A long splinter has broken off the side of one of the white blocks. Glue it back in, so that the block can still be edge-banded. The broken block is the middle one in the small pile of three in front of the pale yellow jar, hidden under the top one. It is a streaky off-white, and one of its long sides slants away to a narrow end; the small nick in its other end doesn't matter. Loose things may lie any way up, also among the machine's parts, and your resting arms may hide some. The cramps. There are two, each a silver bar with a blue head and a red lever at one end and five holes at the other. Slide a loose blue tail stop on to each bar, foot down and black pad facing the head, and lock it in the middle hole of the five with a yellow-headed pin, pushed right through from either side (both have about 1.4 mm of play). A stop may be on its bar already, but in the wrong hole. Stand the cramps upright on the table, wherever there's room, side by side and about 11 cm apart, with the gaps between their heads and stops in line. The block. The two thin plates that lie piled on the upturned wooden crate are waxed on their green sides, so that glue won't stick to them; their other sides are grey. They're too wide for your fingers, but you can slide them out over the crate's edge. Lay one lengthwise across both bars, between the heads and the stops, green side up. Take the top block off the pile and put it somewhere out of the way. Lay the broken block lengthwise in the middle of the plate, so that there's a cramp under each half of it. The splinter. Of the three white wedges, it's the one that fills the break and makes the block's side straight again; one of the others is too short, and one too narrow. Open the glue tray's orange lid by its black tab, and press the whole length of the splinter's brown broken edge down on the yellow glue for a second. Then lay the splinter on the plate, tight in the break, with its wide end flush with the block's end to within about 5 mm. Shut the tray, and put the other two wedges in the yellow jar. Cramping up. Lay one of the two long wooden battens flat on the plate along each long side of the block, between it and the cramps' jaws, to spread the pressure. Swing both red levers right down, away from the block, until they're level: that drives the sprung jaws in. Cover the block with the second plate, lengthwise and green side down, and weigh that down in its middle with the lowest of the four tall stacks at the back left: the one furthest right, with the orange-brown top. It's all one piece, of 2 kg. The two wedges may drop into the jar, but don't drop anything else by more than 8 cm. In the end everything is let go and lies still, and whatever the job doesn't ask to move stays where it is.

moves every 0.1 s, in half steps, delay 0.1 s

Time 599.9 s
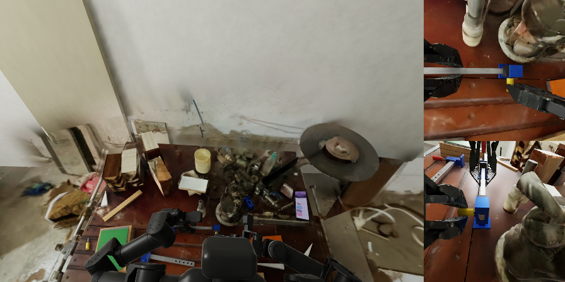C547 R504797352433564537571570509014e621744284 L478796362538592513496515401012e395744301

R499502487
R499500491
R499500491
R500502489
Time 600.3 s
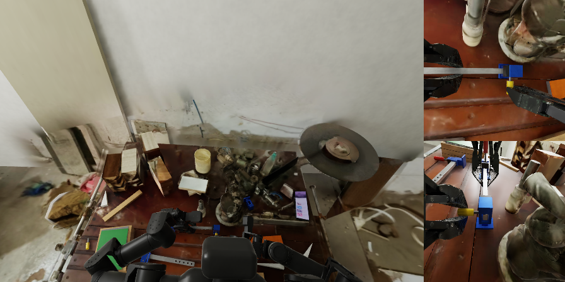C547 R504797351433564537571570509014e622744283 L478796362538592513496515401012e395744301

R500502487
R500502487
R499502487
R499502487
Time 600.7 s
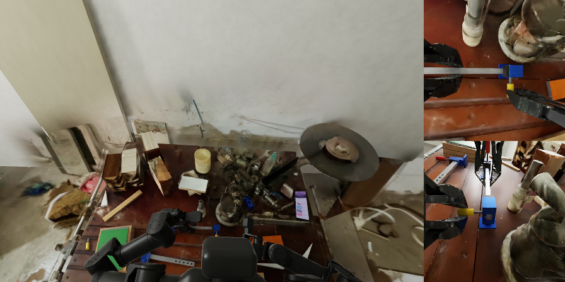C547 R504797349433564537571570509014e622744282 L478796362538592513496515401012e395744301

R500500489
R500498494
hold
hold
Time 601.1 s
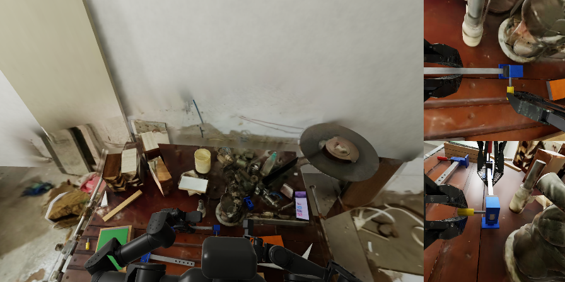C547 R505797347433564537571570509014e622743281 L478796362538592512496515401012e395744301

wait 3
R496500500
R491500501
R489500500
R489500502
R490500503
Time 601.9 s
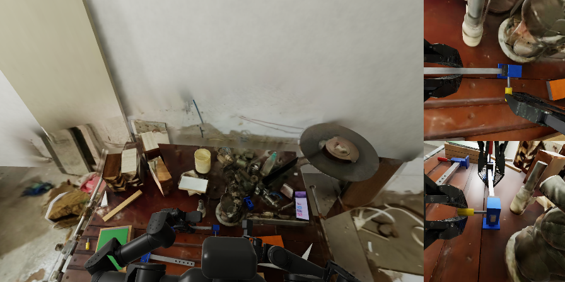C547 R503797347432564537571570509014e621744282 L478796362538592513496515401012e395744301

R492500503
R492500503
R492500503
R490500503
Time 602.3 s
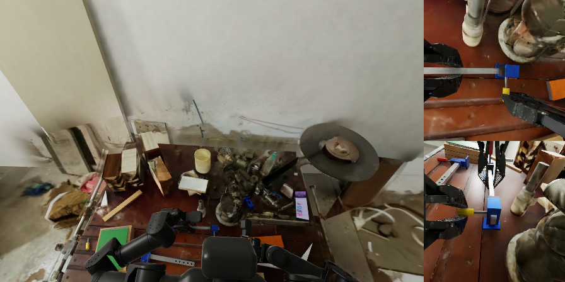C547 R501797347432564537571570509014e620746282 L478796362538592513496515401012e395744301

R490500503
R490498503
R492500503
R492500503
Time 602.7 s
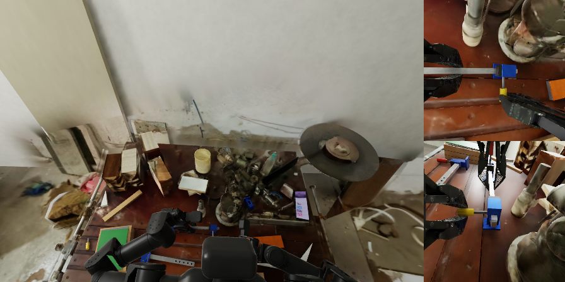C547 R500797347432564537571570509014e619747283 L478796362538592513496515401012e395744301

R492500503
R490500505
R490500505
R490498505
